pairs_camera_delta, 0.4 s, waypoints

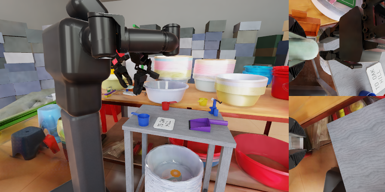R -52 -21 1015, -22 89 41, -57 23 -79, 24. L -114 -74 1028, 48 88 5, -57 35 -74, 45. Camera 360, 0 -96 -28

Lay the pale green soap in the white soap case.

R: position x=+0 y=+0 z=+0 grip=-24 | L: position x=+4 y=+22 z=+15 rotation rx=-0.1 ry=-0.2 rz=+0.1 grip=-45
